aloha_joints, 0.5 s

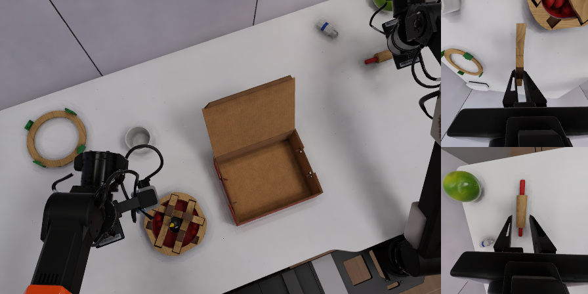R joints -14 130 -112 52 -17 77, 441 -497 53, 20 -38 -90, -97 3 -23, 34. L joints -24 108 -90 64 15 68, 309 245 94, 16 20 -97, -99 3 -15, 13. Camera 171 51 843, 24 -9 -97, -36 -93 0
[-0.415, 1.884, -1.565, 1.115, 0.262, 1.194, 0.13, -0.253, 2.271, -1.958, 0.902, -0.298, 1.344, 0.35]

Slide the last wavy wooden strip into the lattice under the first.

[-0.619, 1.883, -1.622, 1.222, 0.322, 1.609, 0.00, -0.253, 2.271, -1.958, 0.902, -0.298, 1.344, 0.35]
